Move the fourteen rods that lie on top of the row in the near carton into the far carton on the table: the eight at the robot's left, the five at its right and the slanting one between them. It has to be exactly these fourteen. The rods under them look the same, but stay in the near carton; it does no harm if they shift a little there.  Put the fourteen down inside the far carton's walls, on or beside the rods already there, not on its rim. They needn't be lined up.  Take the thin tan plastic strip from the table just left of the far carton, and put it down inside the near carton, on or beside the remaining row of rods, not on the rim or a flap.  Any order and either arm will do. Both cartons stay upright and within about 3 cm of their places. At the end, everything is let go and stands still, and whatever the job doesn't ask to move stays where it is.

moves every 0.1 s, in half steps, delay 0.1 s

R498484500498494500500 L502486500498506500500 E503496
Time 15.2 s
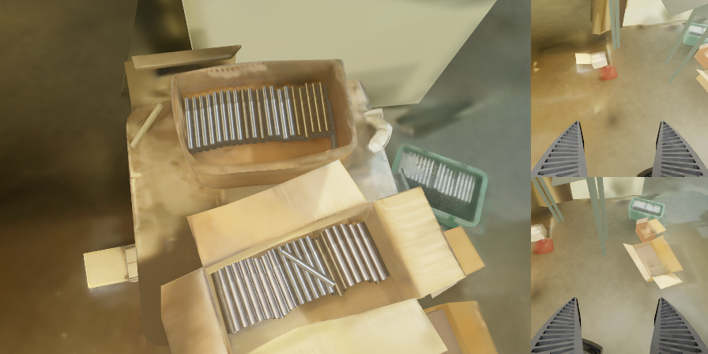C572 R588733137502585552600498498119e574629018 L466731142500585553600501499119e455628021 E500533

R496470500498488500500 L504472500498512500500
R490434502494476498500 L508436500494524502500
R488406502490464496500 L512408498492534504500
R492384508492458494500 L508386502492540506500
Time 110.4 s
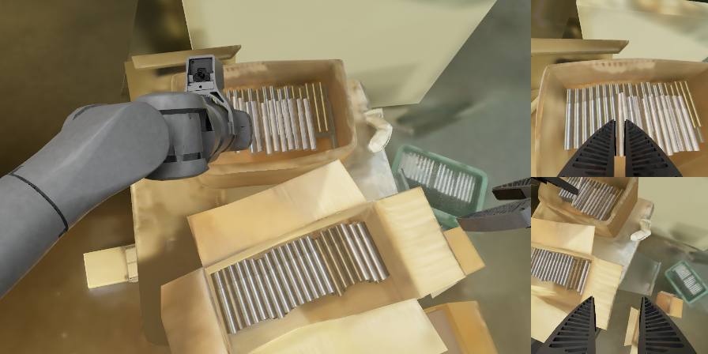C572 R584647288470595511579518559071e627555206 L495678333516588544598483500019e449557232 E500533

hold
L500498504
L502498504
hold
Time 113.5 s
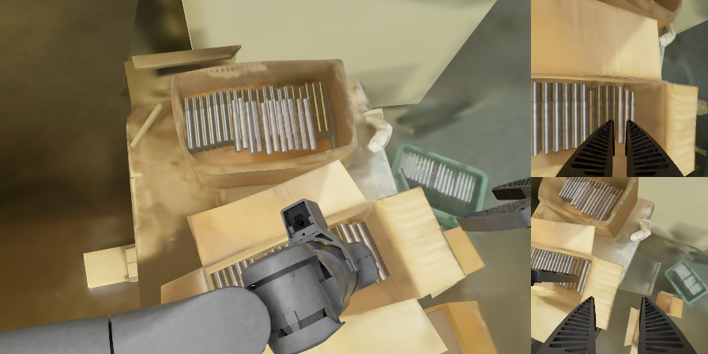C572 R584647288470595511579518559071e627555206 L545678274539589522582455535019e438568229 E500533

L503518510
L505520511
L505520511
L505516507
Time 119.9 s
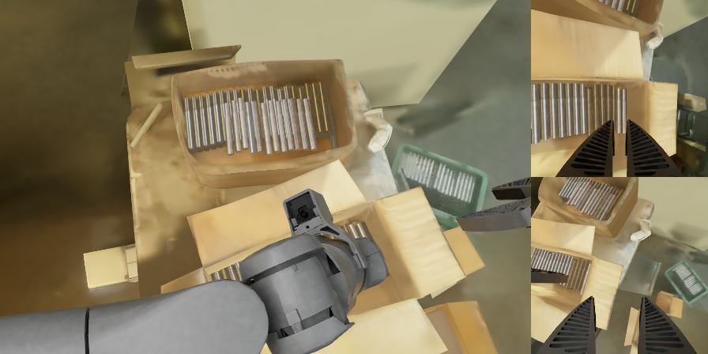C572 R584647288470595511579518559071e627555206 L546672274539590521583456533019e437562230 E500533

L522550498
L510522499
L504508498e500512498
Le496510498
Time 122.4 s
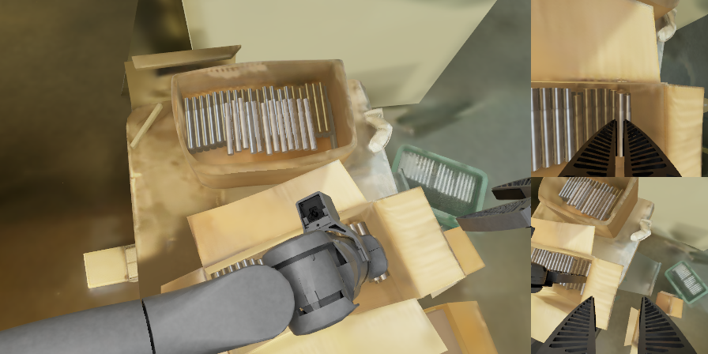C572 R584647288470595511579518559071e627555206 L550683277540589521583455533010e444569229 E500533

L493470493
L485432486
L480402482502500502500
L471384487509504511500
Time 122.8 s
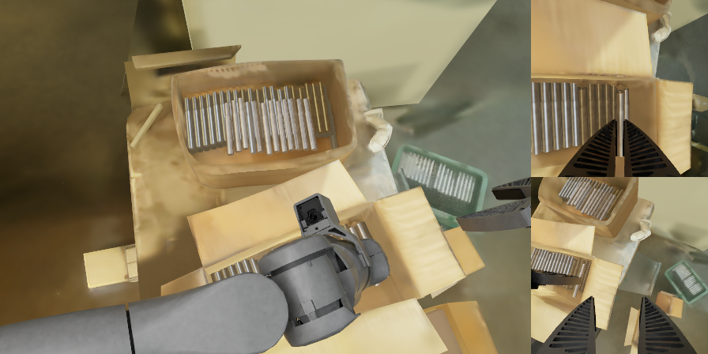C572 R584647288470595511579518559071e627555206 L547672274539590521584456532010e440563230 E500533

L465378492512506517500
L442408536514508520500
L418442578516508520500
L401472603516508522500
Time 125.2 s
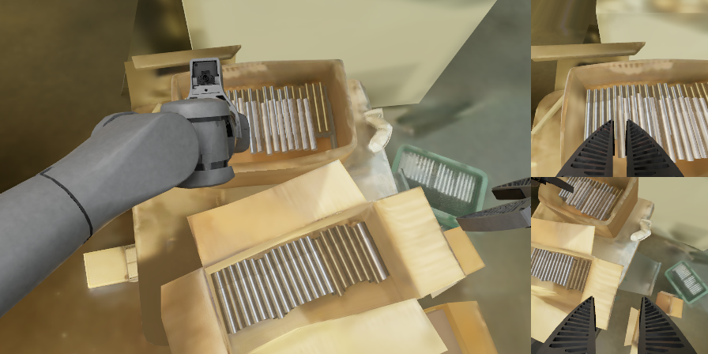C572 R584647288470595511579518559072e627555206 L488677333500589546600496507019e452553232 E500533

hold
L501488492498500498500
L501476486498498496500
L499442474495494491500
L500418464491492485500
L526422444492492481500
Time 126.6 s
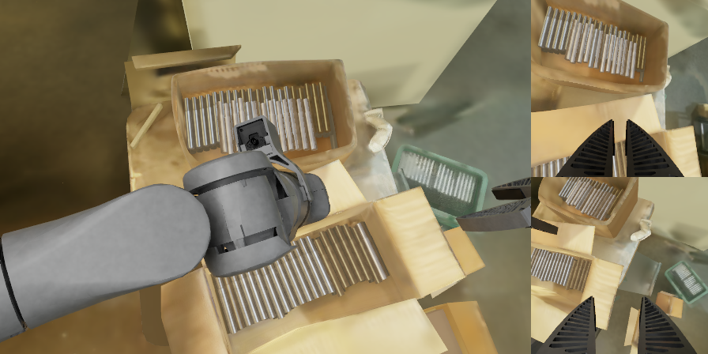C572 R584647288470595511579518559072e627555206 L527660290529592527590464525019e433547230 E500533

L600508404486492480500e508554501
L589534419487492485500
L583552434489494487500
L564570464495498491500
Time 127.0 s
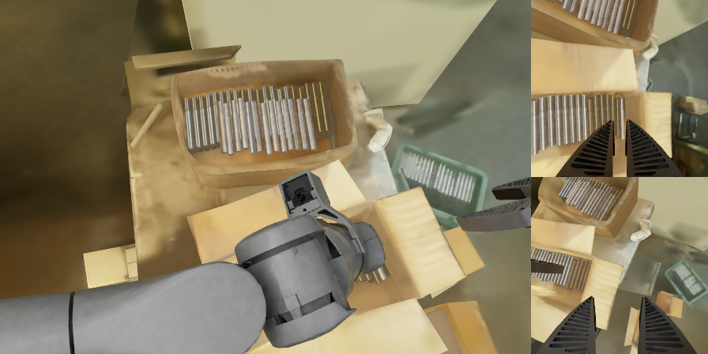C572 R584647288470595511579518559072e627555206 L546664275539589522584456532019e437557230 E500533

L539586494
L522568504e535552495
L516544500e525540494
L506526497
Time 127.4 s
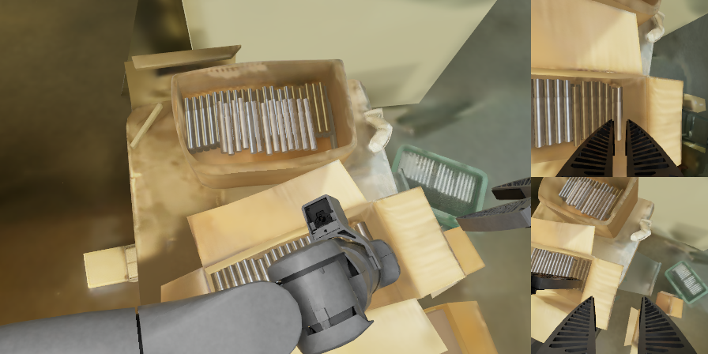C572 R584647288470595511579518559072e627555206 L552677274540589522583455533019e443565230 E500533

L502510498
hold
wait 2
L501510506
L503518512
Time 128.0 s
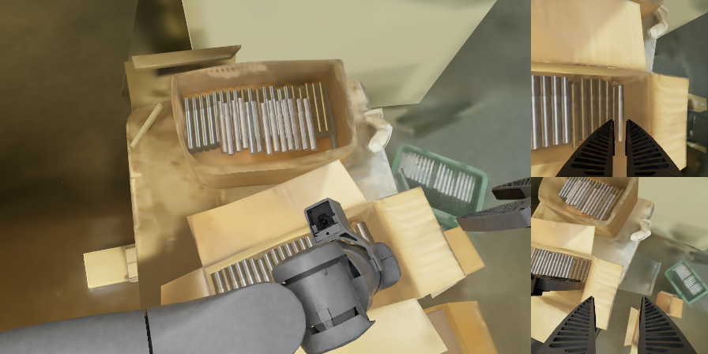C572 R584647288470595511579518559072e627555206 L552679275540589522583455533019e445567230 E500533

L505520513
L503520512
L503516510
L503512508498500502500
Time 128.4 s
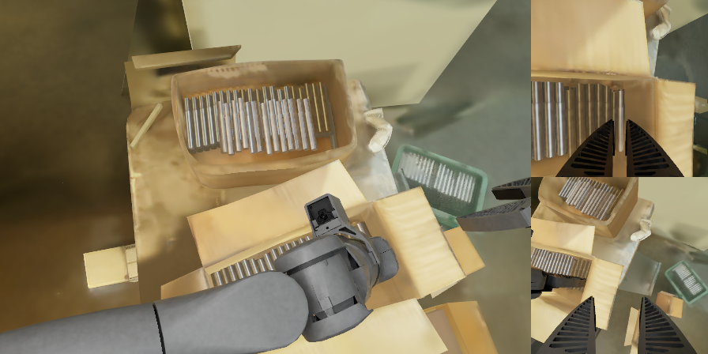C572 R584647288470595511579518559072e627555206 L553682277540589522583455533019e447568230 E500533

L504508504
L502506498e502514496
L502504498500500500495e498514496
L498508498500500500495
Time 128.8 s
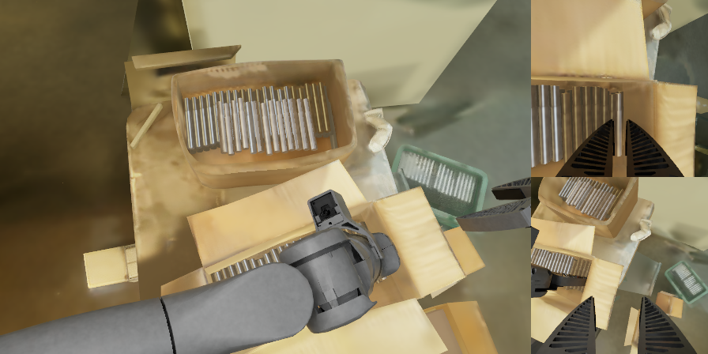C572 R584647288470595511579518559072e627555206 L554683278539589521583456533016e449570229 E500533

L496504500500498500492
L498502500500498500494
L498502500500500500495
L498502500500500500495
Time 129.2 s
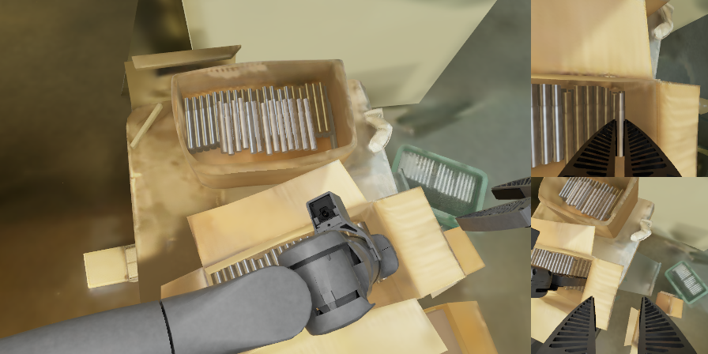C572 R584647288470595511579518559072e627555206 L553684278539589521583455533010e448570229 E500533

L498502500500500500495
L496486498500500500505
L493470493
L485430490502500502500
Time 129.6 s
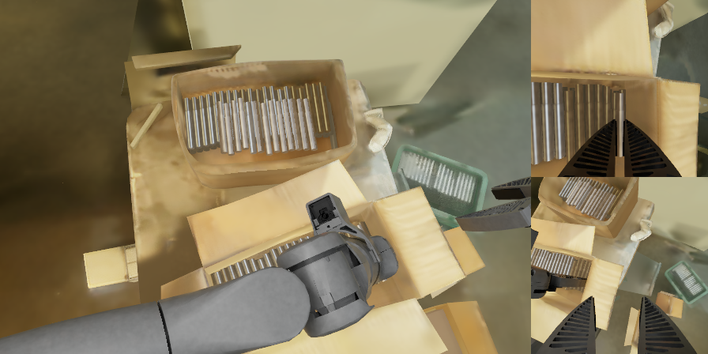C572 R584647288470595511579518559072e627555206 L553681276539589521583456533010e446568229 E500533

L475402485
L467382493507502511500
L456380497512504521500
L435408542516508524500
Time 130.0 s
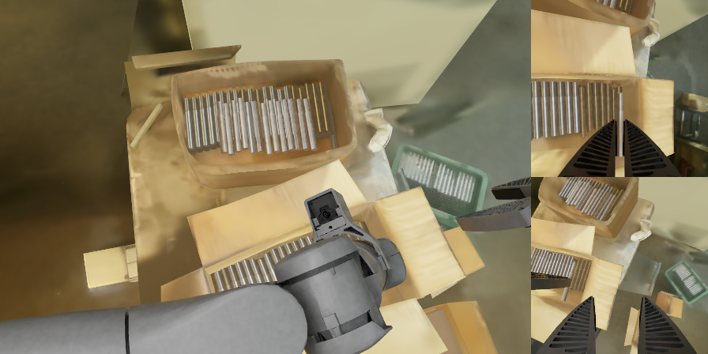C572 R584647288470595511579518559072e627555206 L546661273532592523588462530010e441558231 E500533

L409444579514508524500e492402503
L391472605514506524500
L395480618516506522500
L394492614516506524500
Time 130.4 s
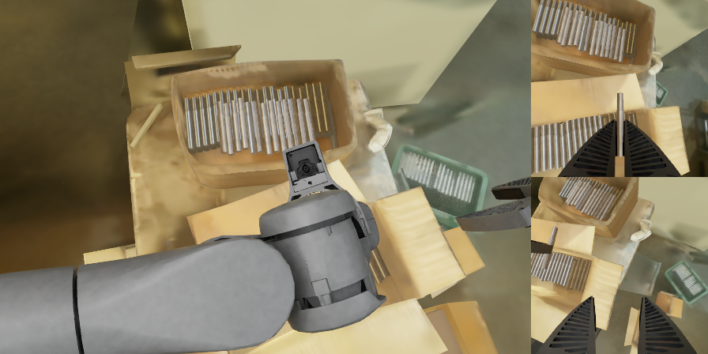C572 R584647288470595511579518559072e627555206 L527655291518594530594475521010e440544231 E500533

L394494610514506524500
L396494610514508524500e520466500
L394494610514508524500e528470501
L398486612514508524500
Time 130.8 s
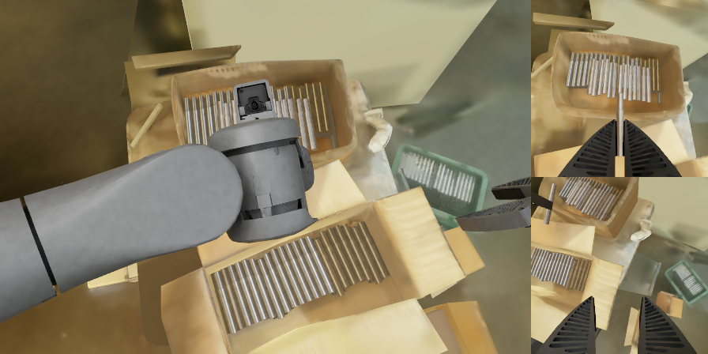C572 R584647288470595511579518559072e627555206 L504656312504592538598490514010e443540231 E500533

L398490610514508524500
L421526586510506517500
L441558562507504513500
L469588527501502506500
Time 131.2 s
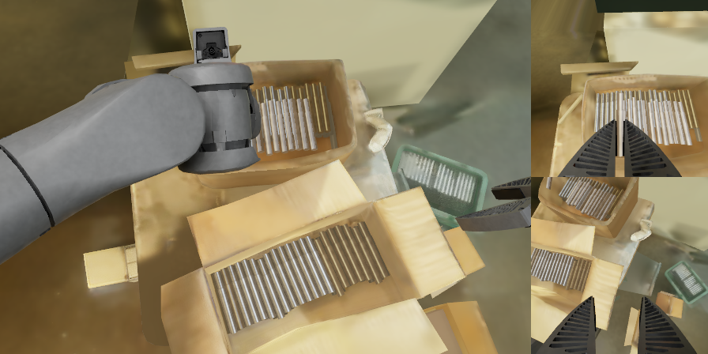C572 R584647288470595511579518559072e627555206 L487661331494589545600502510010e450543232 E500533

L491600509
L500582498
L500558496
L500526498500500500514
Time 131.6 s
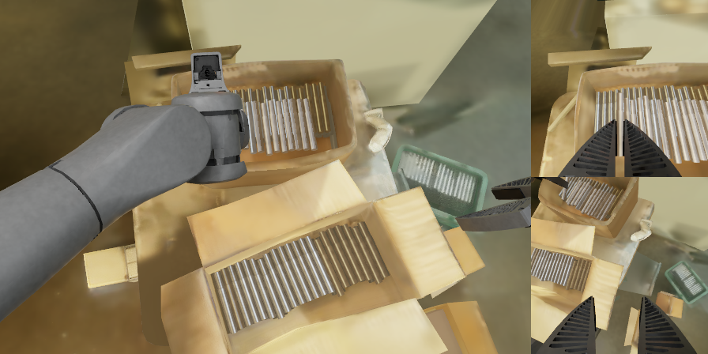C572 R584647288470595511579518559072e627555206 L485676332493589545600503510010e457552232 E500533

L500510498500500500509
hold
hold
L498498504
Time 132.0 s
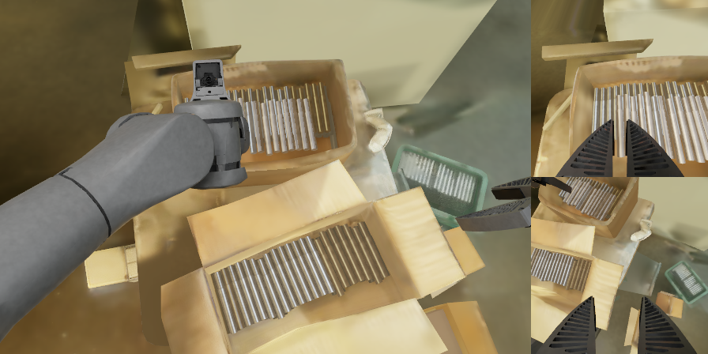C572 R584647288470595511579518559072e627555206 L486678332493589545600503509019e457554232 E500533

L498498504
hold
L500486496502502500500
L501474488502506500500
L501438474506516499500
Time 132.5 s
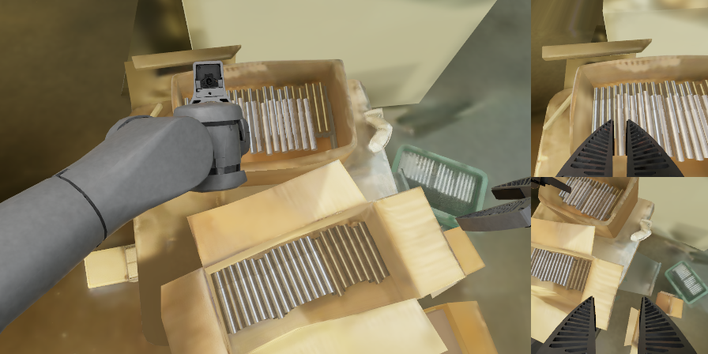C572 R584647288470595511579518559072e627555206 L486676330495589546600502507019e451550231 E500533

L500410462510524497500
L446418462515532495508
L397438467517536496508
L366464474515532493505
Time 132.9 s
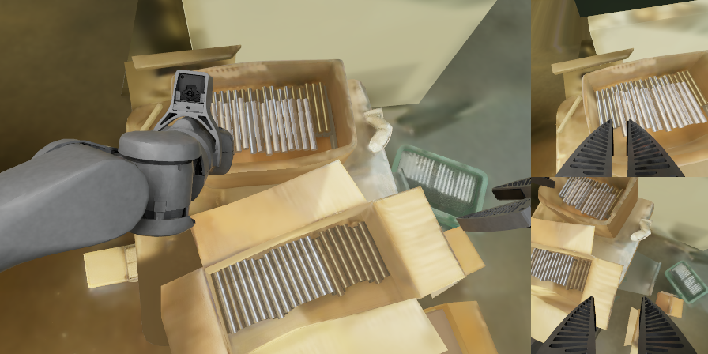C572 R584647288470595511579518559072e627555206 L478663322508584553599501483025e427539227 E500533

L361478482513532493500e351494421
L355488481511530495500e368510412
L348506471509528495500
L394536497506520497500
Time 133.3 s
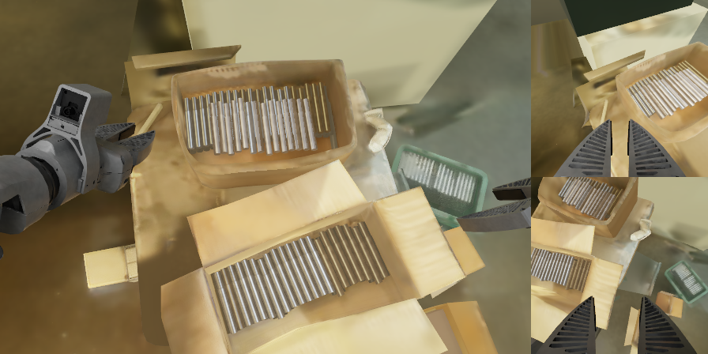C572 R584647288470595511579518559072e627555206 L452661318525579556591500459026e405539215 E500533

L442550536506512497500
L493570548502506498500
L519582546
L531562535
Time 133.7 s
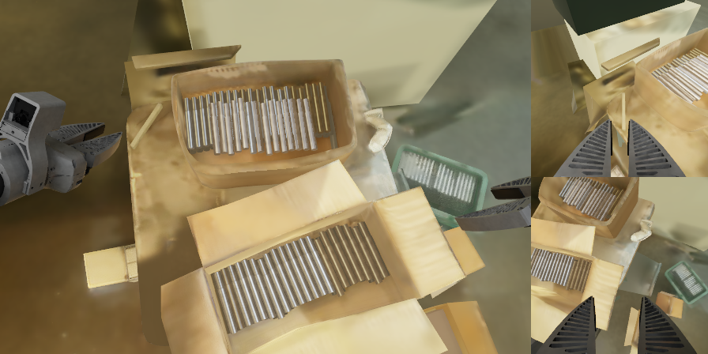C572 R584647288470595511579518559072e626555206 L445672327529577558589501455026e404546216 E500533

L522544520e530542521
L513520509e511524507
L501520492
L499508494
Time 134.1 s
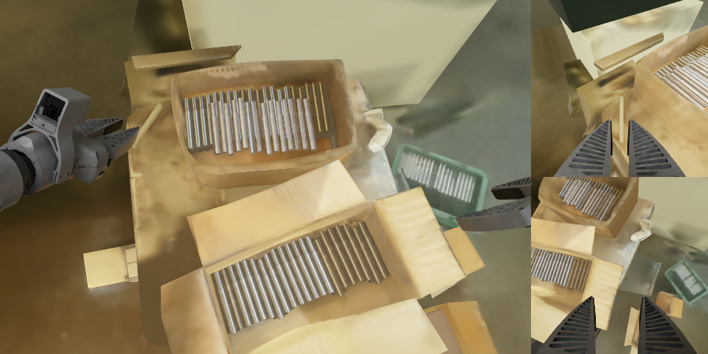C572 R584647288470595511579518559072e627555206 L448677330529576557589500454026e410552220 E500533

L498504498
L500504498
L500504496
hold
hold
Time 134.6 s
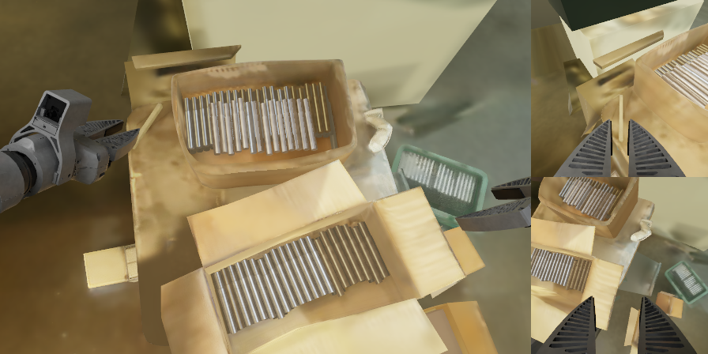C572 R584647288470595511579518559072e627555206 L448678330529577557589500454026e411553220 E500533

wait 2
L502506504
L505512511
L512524519
L519532526
L522532524
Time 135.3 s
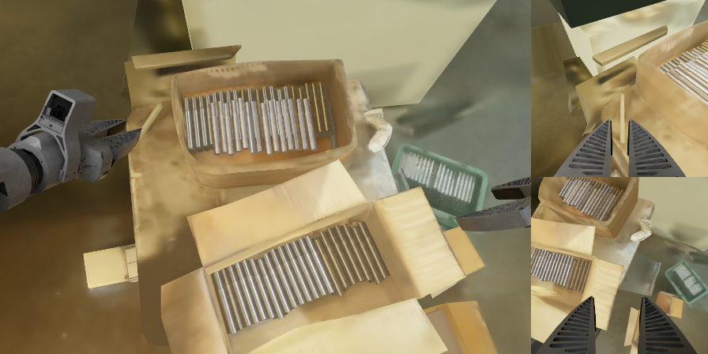C572 R584647288470595511579518559072e627555206 L449682333529577557589500454026e415556222 E500533

L520526522
L516522520
L516520520
L514516518
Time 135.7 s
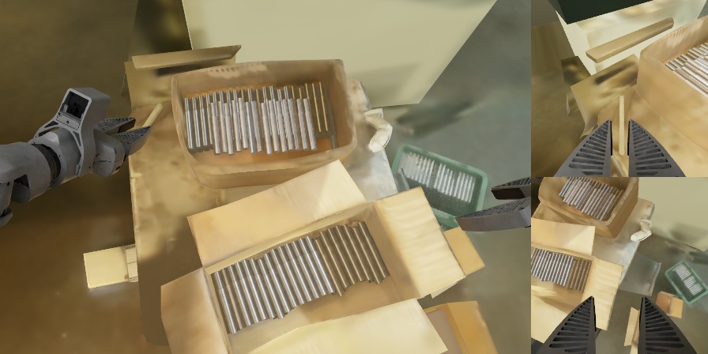C572 R584647288470595511579518559072e627555206 L451688337529577556589500454026e422562225 E500533

L512512515
L509506509502502498495
L508502505502502498495
L504498502500500500492
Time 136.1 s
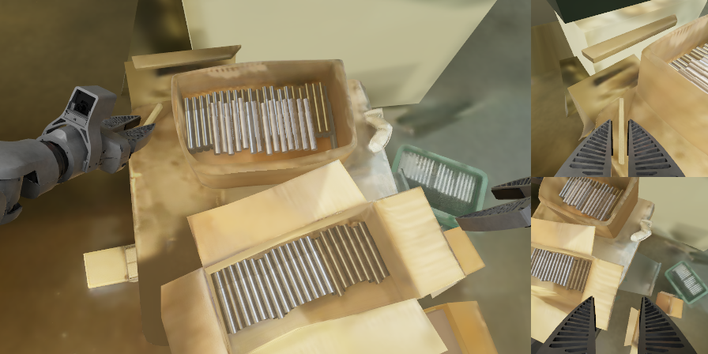C572 R584647288470595511579518559072e626555206 L452689338529577557589500454021e425564226 E500533

L504498500500500500492
L502500500500500500492
L500500502500500500494
L500498502500500500495
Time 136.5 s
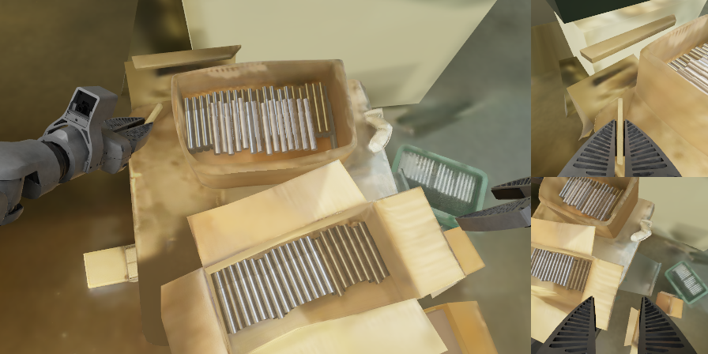C572 R584647288470595511579518559072e626555206 L452689338529577557589500454007e425564226 E500533

L502500500500500500495
L502500500500500500495
L500500500500500500495
L498486496500500500495
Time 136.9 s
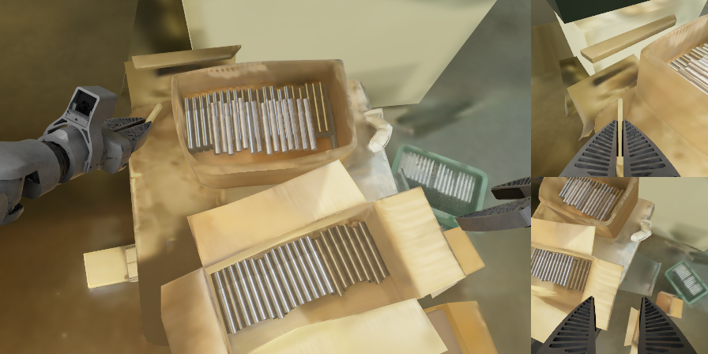C572 R584647288470595511579518559072e626555206 L452689338529577557589500454006e424563226 E500533

L495472491500500500506
L486434484
L480406476
L482380484
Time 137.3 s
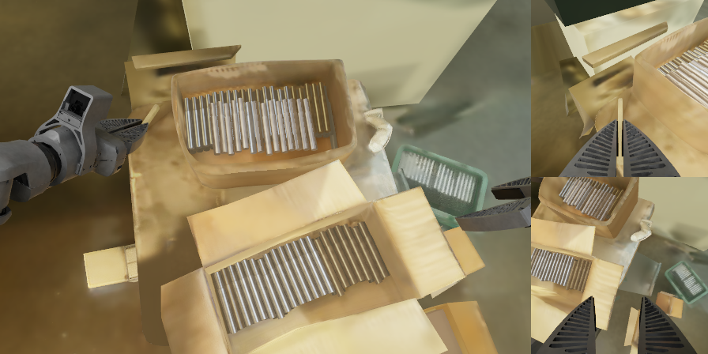C572 R584647288470595511579518559072e626555206 L451679334529578556589500453006e417554223 E500533

L483372490498498502500
L508382477496498504500
L532394461496498504500e456442461
L569434435496500502500e459472466
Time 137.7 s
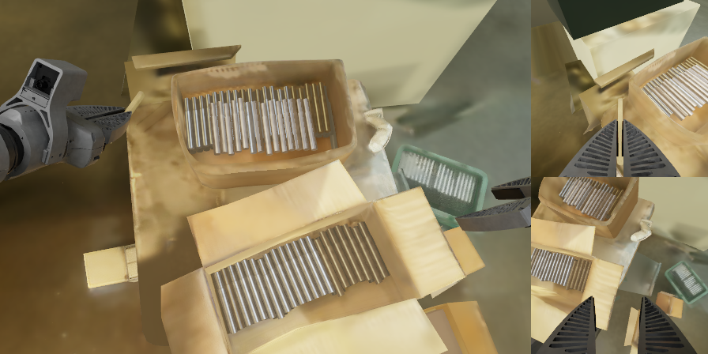C572 R584647288470595511579518559072e627555206 L454656328527579554589501454006e407540217 E500533

L584486408492500503500
L601502400492502503500
L604496406494502503500
L606500404494502501500e500518504
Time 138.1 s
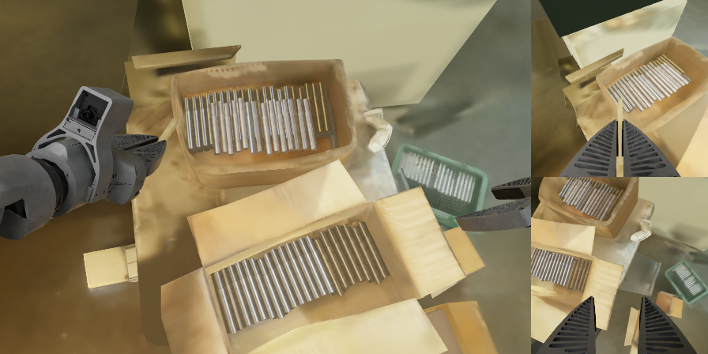C572 R584647288470595511579518559072e627555206 L472655309525583550589501455006e403538214 E500533

L608498407496502502500e507524511
L603516394492500503500
L609508399492502501500
L613502403494502501500
